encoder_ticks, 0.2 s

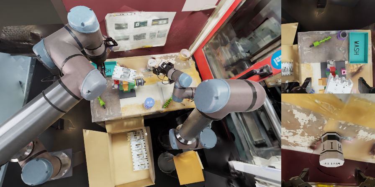R joints 82 -71 140 -208 -68 -17, 560 -297 123, 76 26 -60, -33 94 0, 88. L joints 34 -85 77 -86 -88 38, 421 74 385, 6 -4 -100, 100 -5 7, 88. Camera 63 10 982, 32 -15 -94, -17 -98 10
2979,1238,3640,-318,1269,1852,88,2431,1084,2924,1068,1048,2476,88

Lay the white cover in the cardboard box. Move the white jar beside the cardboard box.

2989,1301,3622,-370,1272,1858,88,2391,1228,2790,1100,1033,2617,88
